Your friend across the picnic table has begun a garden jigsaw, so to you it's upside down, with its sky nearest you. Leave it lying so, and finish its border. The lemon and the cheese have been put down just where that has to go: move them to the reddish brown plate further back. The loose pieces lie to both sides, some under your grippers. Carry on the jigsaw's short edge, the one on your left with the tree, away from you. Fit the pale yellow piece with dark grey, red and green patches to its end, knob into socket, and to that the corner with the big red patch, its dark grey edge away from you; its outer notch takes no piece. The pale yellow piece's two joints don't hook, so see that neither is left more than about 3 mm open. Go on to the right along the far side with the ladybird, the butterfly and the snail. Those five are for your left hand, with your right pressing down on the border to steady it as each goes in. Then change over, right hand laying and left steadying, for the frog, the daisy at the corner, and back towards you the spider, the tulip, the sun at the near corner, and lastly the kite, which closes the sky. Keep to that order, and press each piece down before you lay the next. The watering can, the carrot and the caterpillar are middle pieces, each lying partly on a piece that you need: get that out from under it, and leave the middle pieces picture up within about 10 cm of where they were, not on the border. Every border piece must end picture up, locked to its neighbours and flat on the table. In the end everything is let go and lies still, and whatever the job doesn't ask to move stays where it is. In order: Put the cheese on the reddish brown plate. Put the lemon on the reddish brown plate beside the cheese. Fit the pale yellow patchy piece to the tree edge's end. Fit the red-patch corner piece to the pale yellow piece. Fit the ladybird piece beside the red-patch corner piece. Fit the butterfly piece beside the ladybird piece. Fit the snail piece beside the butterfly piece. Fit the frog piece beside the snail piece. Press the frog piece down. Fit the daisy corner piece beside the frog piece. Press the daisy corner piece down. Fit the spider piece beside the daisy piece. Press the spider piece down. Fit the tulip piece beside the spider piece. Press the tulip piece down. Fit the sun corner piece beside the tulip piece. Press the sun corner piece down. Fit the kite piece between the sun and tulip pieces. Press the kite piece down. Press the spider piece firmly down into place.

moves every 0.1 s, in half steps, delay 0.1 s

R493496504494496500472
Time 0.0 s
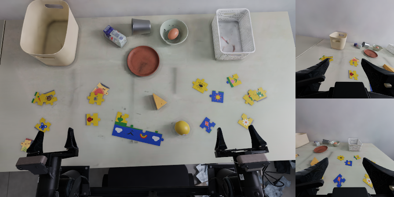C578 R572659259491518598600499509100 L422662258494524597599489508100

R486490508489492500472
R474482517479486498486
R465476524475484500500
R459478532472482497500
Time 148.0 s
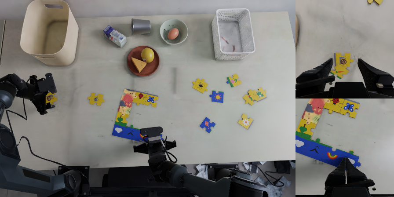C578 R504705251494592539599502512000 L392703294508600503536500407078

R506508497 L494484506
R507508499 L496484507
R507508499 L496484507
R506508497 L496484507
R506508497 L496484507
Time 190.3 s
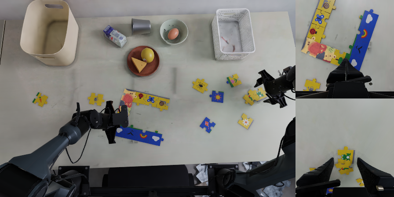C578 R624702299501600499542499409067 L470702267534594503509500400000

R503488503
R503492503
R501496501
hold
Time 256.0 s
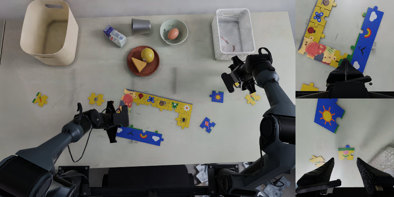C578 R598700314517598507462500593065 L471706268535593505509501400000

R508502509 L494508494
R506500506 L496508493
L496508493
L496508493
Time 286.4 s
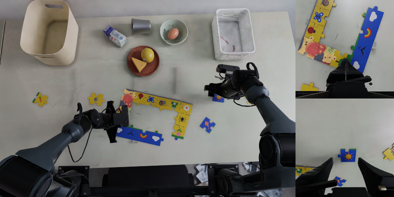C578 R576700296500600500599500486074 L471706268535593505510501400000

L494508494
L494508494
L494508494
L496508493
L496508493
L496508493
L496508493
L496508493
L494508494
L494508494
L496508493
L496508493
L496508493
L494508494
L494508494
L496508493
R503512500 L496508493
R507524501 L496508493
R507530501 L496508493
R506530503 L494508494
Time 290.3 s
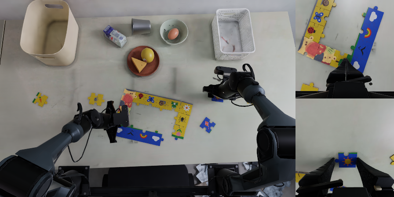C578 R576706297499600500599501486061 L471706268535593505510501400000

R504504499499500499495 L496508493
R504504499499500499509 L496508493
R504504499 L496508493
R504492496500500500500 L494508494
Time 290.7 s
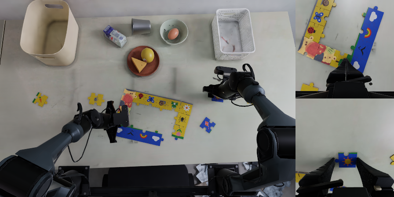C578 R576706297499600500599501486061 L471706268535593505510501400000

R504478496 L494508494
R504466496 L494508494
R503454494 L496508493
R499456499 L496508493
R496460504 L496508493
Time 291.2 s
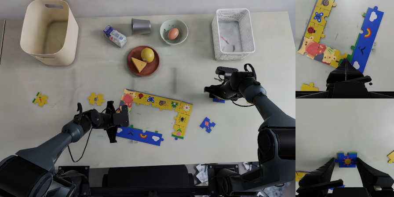C578 R577705296500600498599500486061 L471706268535593505510501400000

R494468506 L496508493
R494470506 L494508494
R494472506507500501500 L494508494
R494472506 L496508493
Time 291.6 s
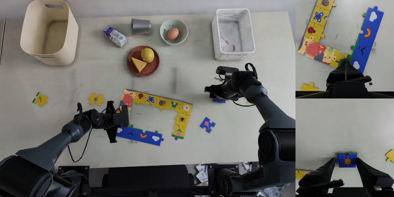C578 R577704296500600499599500486061 L471706268535593505510501400000

R494478506 L496508493
R496488501 L496508493
R496494501 L494508494
R496496501 L494508494
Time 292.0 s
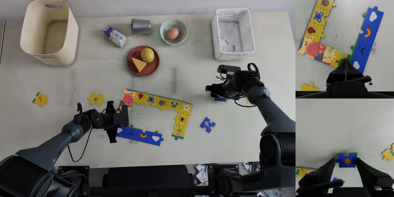C578 R577701296500600501599500486061 L471706268535593505510501400000

R496498501 L496508493
L496508493
L496508493
L494508494
R482494482499502501500 L494508494
R463488463499504501500 L496508493
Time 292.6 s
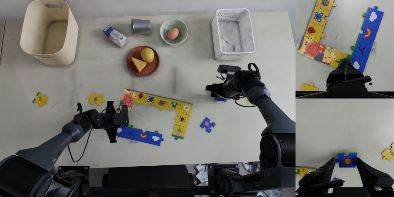C578 R577700296500600501599500486061 L471706268535593505510501400000

R447492443497506500500 L496508493
R438500435496508501500 L496508493
R437506433497508500500 L494508494
R438508435499506501500 L496508493
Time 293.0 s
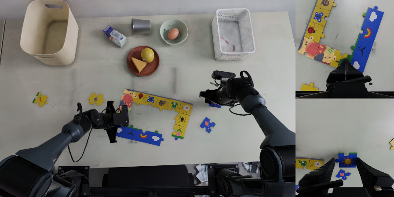C578 R568698288500600500599500484061 L471706268535593505510501400000

R438506437501506501500 L496508493
R438506440501506501500 L496508493
R458506460501506501500 L494508494
R458506460500506500500 L494508494
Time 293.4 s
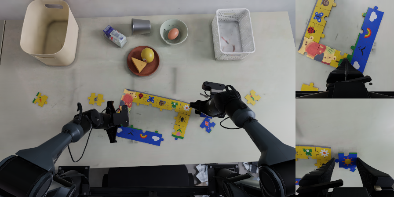C578 R558698277500600499598500482061 L471706268535593505510501400000

R451506453500506500500 L496508493
R442506442500508500500 L496508493
R459506459 L496508493
R459506459501506501500 L494508494
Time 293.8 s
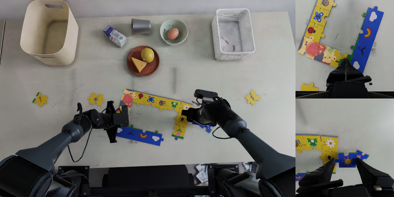C578 R550698269500600499598500480061 L471706268535593505510501400000

R452504452 L494508494
R441506440500506503500 L496508493
R459506456499506501500 L496508493
R459508456499508501500 L496508493
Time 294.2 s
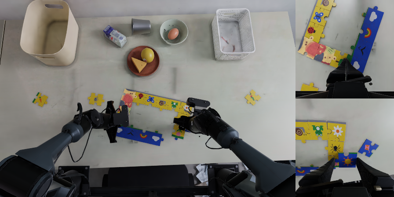C578 R542698262500600499598500479061 L471706268535593505510501400000

R455510452500506500500 L494508494
R451512447500506500500 L494508494
R461512457 L494508494
R468514464500506500500 L496508493
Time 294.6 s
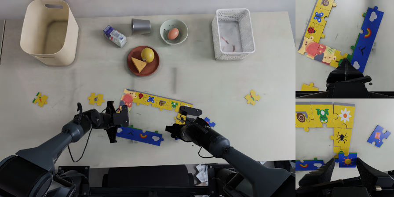C578 R535699254500600499597500477061 L471706268535593505510501400000

R473514470499506501500 L496508493
R478516472499506501500 L496508493
R482518476 L496508493
R487518479 L496508493
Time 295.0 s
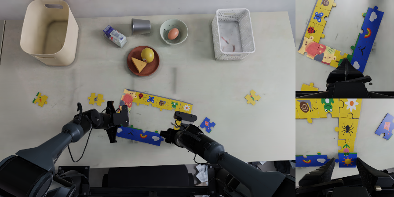C578 R529699250498600500597502475061 L471706268535593505510501400000

R492516483 L494508494
R497518486 L494508494
R501522487 L496508493
R503522489 L496508493
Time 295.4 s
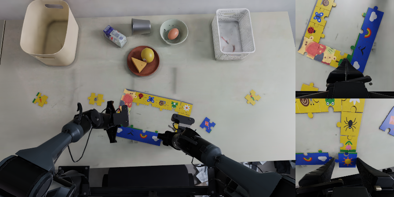C578 R527700248498600500597502475061 L471706268535593505510501400000

R503522492 L496508493
R503520492 L494508494
R503518492 L494508494
R504518493 L496508493
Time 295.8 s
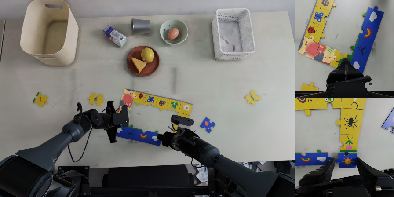C578 R527701247498600500597502475061 L471706268535593505510501400000

R504518493 L496508493
R504516493 L496508493
R506514494 L494508494
R506512494 L494508494
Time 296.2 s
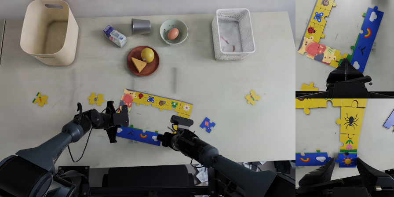C578 R527702247498600500597502475061 L471706268535593505510501400000

R506512494 L494508494
R506512494 L496508493
R504510496 L496508493
R503506497 L496508493
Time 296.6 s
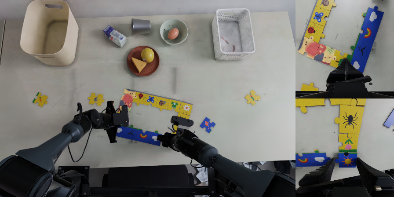C578 R527703246499600499597501474061 L471706268535593505510501400000

L496508493
L494508494
L494508494
L496508493
L496508493
L496508493
R499502499 L494508494
R499504496500502500500 L494508494
R499504496 L494508494
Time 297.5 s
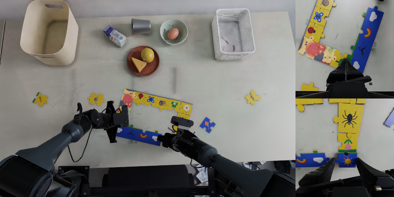C578 R528704246499600499597501474061 L471706268535593505510501400000

R499504496 L496508493
R499504496 L496508493
R499504496 L496508493
R500504497 L496508493
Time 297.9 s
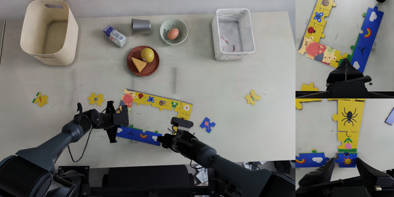C578 R527704245499600499596501473061 L471706268535593505510501400000

R499504499 L494508494
L494508494
R500504500 L496508493
R500504500 L496508493
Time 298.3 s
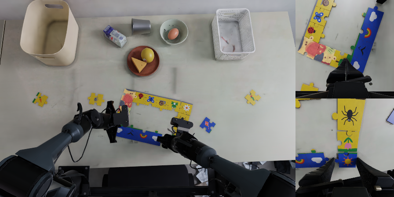C578 R527705245499600499596501473061 L471706268535593505510501400000

R500506500 L496508493
R500504500 L494508494
L494508494
L496508493
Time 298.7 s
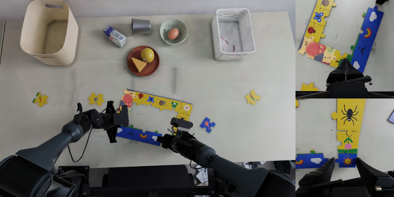C578 R527706245499600499596501473061 L471706268535593505510501400000

L496508493
L496508493
L494508494
L494508494
L496508493
L496508493
L496508493
L496508493
L496508493
L494508494
R503500500 L494508494
R506498503500498500500 L494508494
R508498503 L496508493
R510500501499494499500 L496508493
R513500501499494499500 L496508493
R516498501501494499500 L496508493
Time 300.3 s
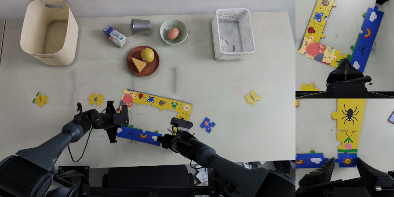C578 R527706245498600499596501474061 L471706268535593505510501400000

R518500502501492499500 L494508494
R520500503500492497500 L494508494
R518500502500494497500 L494508494
R516500501 L496508493
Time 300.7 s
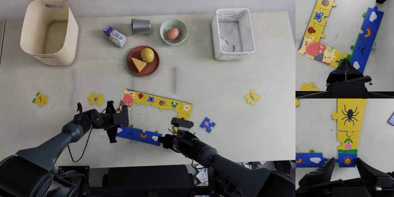C578 R528706245498600499597502476061 L471706268535593505510501400000

R514500500 L496508493
R513500499 L496508493
R513500499 L496508493
R511500500 L494508494
R510500499 L494508494
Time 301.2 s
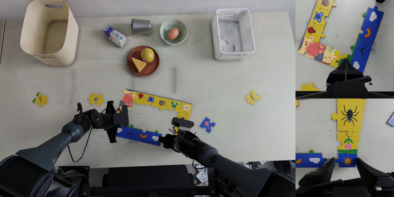C578 R529706245498600499597502476061 L471706268535593505510501400000

R508500500 L496508493
R506500500 L496508493
L496508493
L494508494
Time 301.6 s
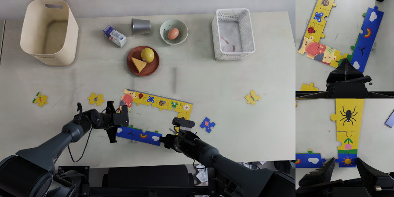C578 R530706245498600499597502477061 L471706268535593505510501400000

L494508494
L496508493
L496508493
R500498497 L496508493
L494508494
R499500496 L494508494
R499500496 L496508493
R499500496 L496508493
R499498496 L496508493
R499498496 L494508494
R499500496 L494508494
L496508493
L496508493
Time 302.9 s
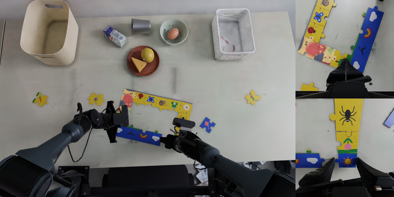C578 R530706245499600499597501477061 L471706268535593505510501400000

L496508493
L496508493
L494508494
L494508494
L496508493
L496508493
L496508493
L494508494
R499500501 L494508494
R499500504 L494508494
R500500506 L496508493
R500498506 L496508493
R500498506 L496508493
R499500504 L496508493
R499500504 L496508493
R499498504 L494508494
R499500504 L494508494
R499500504 L496508493
R499498504 L496508493
